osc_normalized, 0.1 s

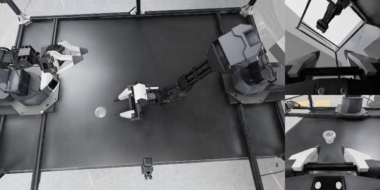R -91 106 34, -9 97 -24, 100 9 0, 57. L 12 183 294, 4 -100 2, 78 2 -63, 66. Camera -309 15 773, 34 -2 -94, -6 -100 0

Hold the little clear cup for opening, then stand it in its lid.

[-0.003, 0.005, -0.018, -0.005, -0.002, 0.000, -0.70, 0.000, 0.000, 0.000, 0.000, 0.000, 0.000, -1.00]
